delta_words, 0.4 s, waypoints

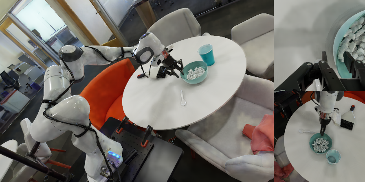R -87 675 887, 20 98 -7, 97 -20 -16, 36. Camera 746, -34 55 76, 85 52 0

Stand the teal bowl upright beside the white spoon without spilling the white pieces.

R right 5 down 7 away 5 tipaway 2 tipright 1 close 36
